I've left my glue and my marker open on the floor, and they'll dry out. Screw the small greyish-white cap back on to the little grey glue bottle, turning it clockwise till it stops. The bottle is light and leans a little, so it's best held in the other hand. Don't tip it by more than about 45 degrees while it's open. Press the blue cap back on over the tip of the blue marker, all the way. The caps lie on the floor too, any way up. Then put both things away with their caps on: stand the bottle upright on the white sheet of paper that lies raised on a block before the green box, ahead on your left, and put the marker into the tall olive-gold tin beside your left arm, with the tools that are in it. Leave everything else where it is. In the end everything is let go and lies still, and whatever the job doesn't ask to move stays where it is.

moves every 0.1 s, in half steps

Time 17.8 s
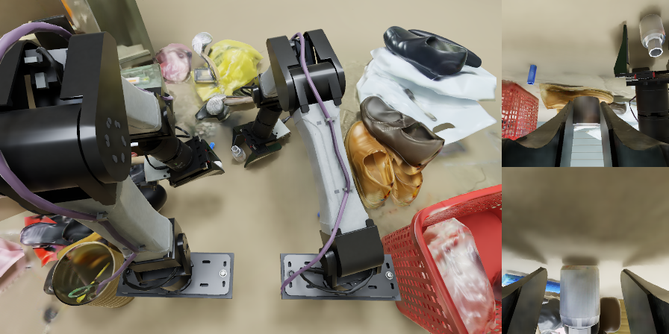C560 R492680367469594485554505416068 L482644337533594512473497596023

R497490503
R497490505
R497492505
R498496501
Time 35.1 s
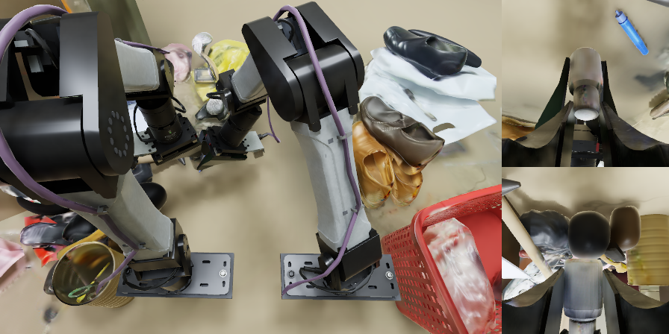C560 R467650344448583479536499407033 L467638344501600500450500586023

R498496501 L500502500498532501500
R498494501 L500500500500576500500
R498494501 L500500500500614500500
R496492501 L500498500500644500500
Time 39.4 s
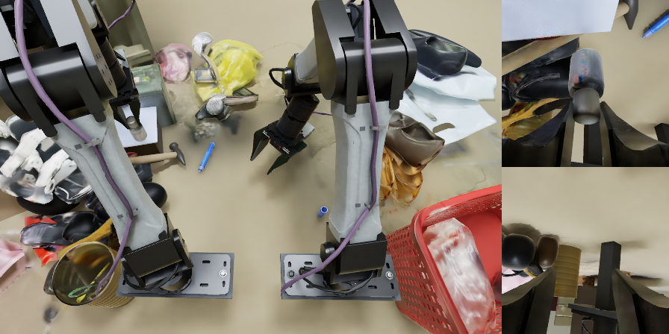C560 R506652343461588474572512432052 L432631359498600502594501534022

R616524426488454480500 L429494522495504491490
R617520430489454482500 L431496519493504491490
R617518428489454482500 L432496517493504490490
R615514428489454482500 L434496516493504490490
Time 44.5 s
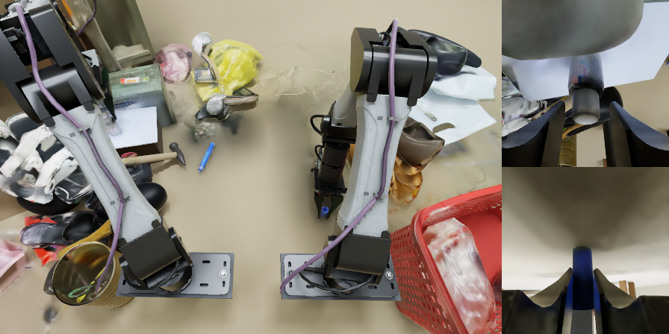C560 R547678318494591459599500486017 L410637368504600500595497532041

R496462522536514488490 L502436499
R487460535549520482490 L524436506501506502500
R480466553552526477490 L548450507502512501500
R477484575556528476490 L578480505500518500500
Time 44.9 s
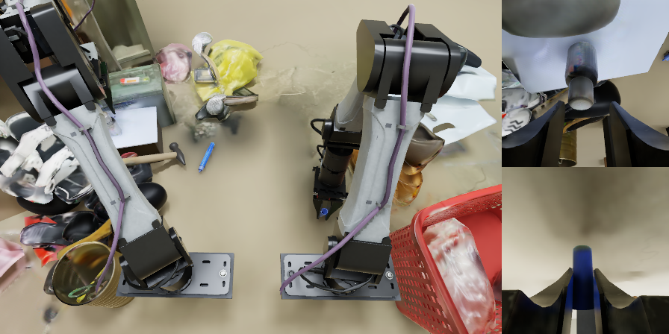C560 R544674317497597475598498479017 L413634369504600498595496530041

R474492572551526475490 L593486513504522501500
R481492559542524480490 L570480526514520504500
R486488562544526477490 L562484537521518507500
R487486566547526476490 L559488541523518508500
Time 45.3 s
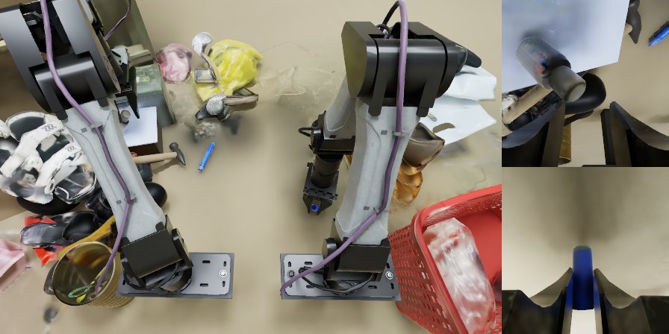C560 R540675320503600491595494470017 L426637368506600496598495519041

R488484561542524478490 L552488537521514507500
R487484566546524479490 L560492543521518507500
R487484570550526478490 L564494544523518506500
R488484561544524479490 L554492537520514505500
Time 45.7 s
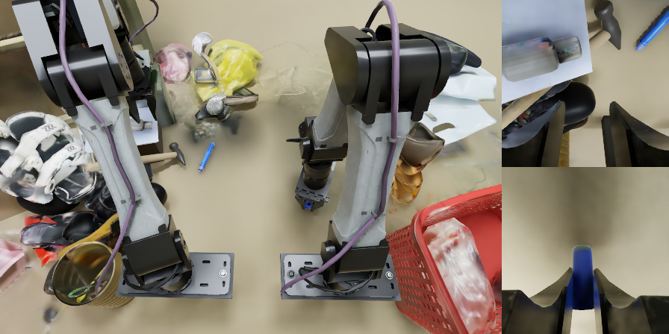C560 R537675323511599505592491462017 L436641370505600498599495509041

R486482568548526478490 L561494541520516505500
R486480575552528479490 L562498545523518506500
R488478568548526480490 L555496539522516504500
R487476570551526482490 L559502540522518504500
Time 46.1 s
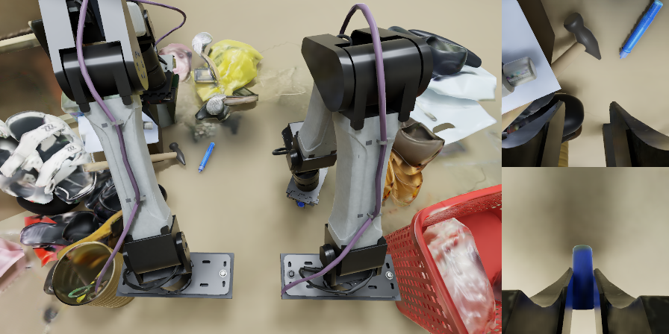C560 R534676326520596517589489455017 L446646372505600500600495499041

R484474575555530480490 L560506543524518504500
R486474568549526482490 L549500542522516504500
R484474567551528482490 L556506543522518504500
R485476564553530481490 L559514546524520504500
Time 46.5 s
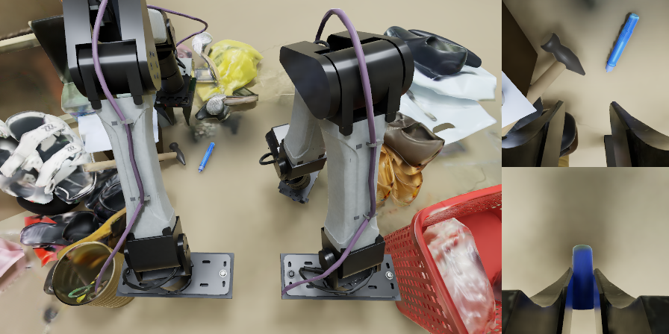C560 R531675331528591529585490448017 L454650374504600503600496491041

R488478555547526483490 L548516538519518503500
R491484548543526484490 L555524539519520503500
R495488547543526484490 L555534541519524503500
R493488543538524487490 L548538532515522502500
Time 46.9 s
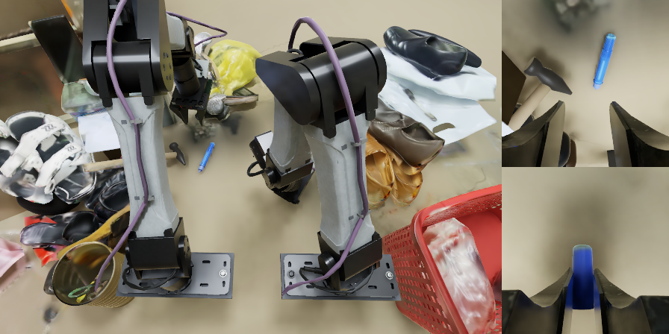C560 R528675334539583540579492440017 L463654378504599510598498480041

R492492546535520490490 L549550528513522503500
R493492550533518493490 L546556524511520501500
R494496545529514494490 L543558521511518501500
R494492539526510495490 L532544518509514502500
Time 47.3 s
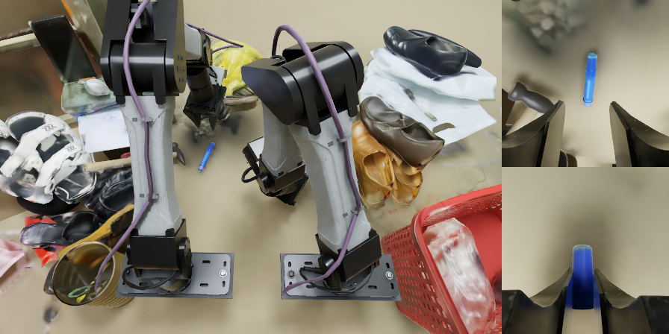C560 R528677335544579543576493435017 L470661379505599512596499472041

R494490537522508498490 L519540517509510502500
R492490538520506498490 L511538518507508502500
R493494535520506498490 L508540512504506501500
R493494533518506497490 L507540509502506501500
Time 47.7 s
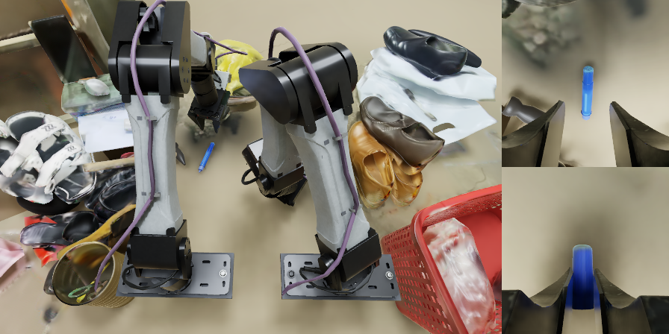C560 R528678336544578544575494435017 L471665380505599513595499470041

R495492533518506497490 L507534509504504501500
R493490533518506497490 L509528510506504500500
R493492533518504497490 L509528510506504500500
R494492531518504497490 L508530508504506501500
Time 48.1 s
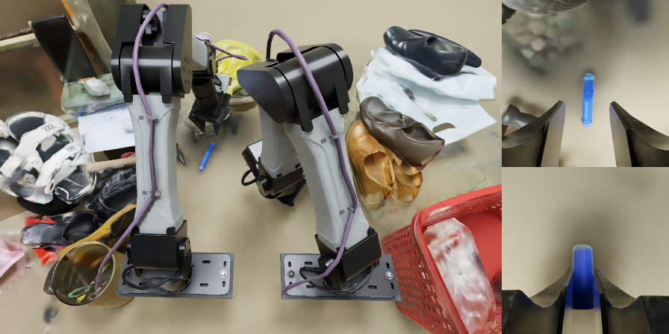C560 R528680336545578544575494434017 L471668381505599515595500469041

R492492531516504498490 L510530507502506501500
R492488531516504498522 L510524506
R492486531516504498522 L510518506
R494486529516504498519 L509510510504504501500
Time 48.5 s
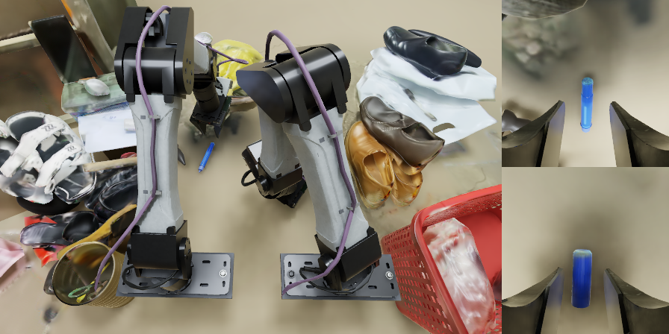C560 R528680337544578545575495434037 L471670380505599513595499469041

R495486528516504498500 L507510510504504501500
R495488526514504498500 L507510510
R497490519510504499500 L507510509
R499494511506502500500 L506508507
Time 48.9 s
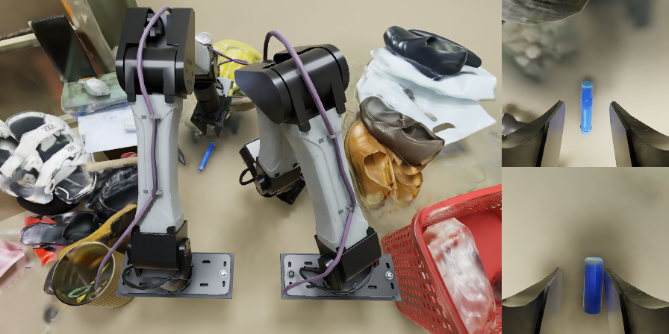C560 R527679340546574549574498433038 L472671381505599514595500468041

L504504507
L502502506
hold
R501500496
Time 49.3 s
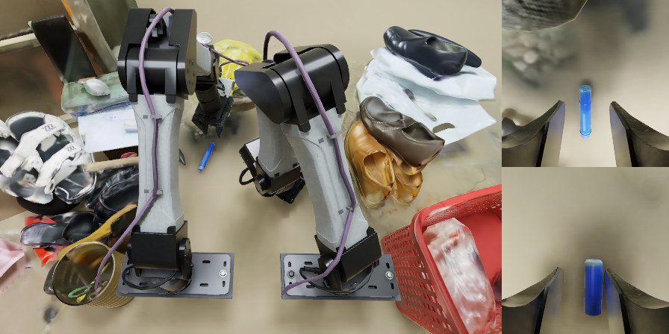C560 R527678341546574549574499432038 L472672381505599515594500467041

R501500496
R501500496
R501500496
R501500496
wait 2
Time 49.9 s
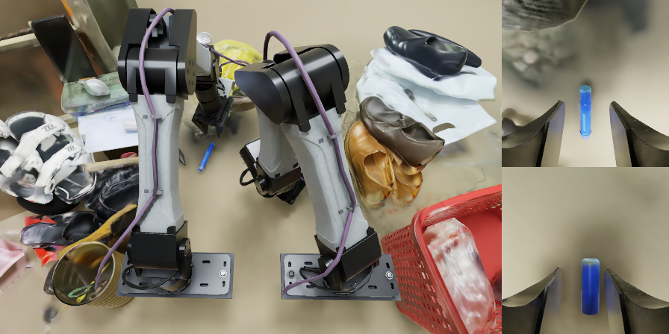C560 R528678340546574549574499432038 L472672381505599515594500467041

hold
hold
R499498498488500510500 L497504497
R503496495479500521500 L496510493
R502494493469498530500 L494518487
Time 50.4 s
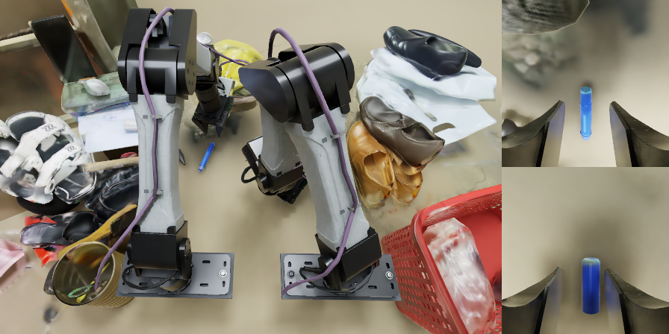C560 R528678341543577546573500431038 L473672382505599516594500467041

R504494491462496534500 L493524481
R498502484456492537500 L490530474
R487508483453488538500 L489532470
R482508486453488540500 L488530472
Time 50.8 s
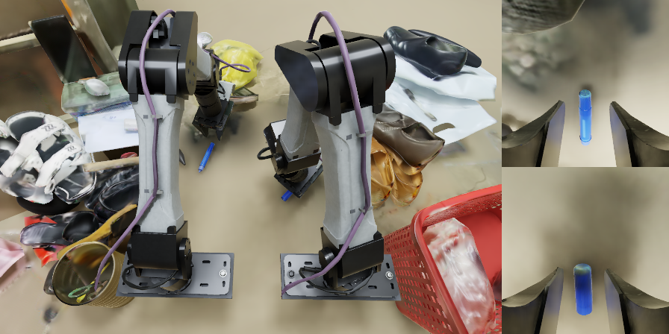C560 R530678341531589532571500429038 L472675380505599516594500466041

R479506485454486542500 L486530473
R481504483452488543500 L485528475
R482506474450488543500 L487528475
R483510468448488544500 L487526477
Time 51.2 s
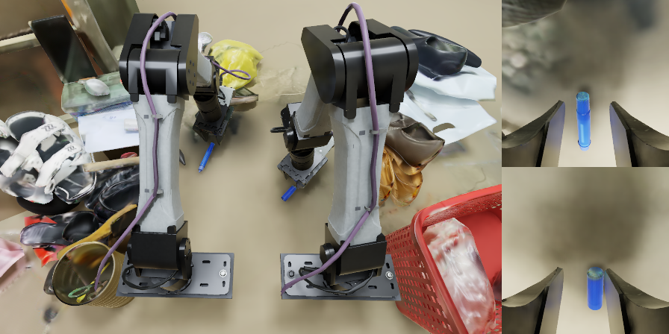C560 R530677345515597518572502430038 L472678378505599516594500466041

R483516455444488545500 L485526477
R481516447442488545500 L486522479
R479512446443490547500 L486520481
R477506448445492547500 L487518483
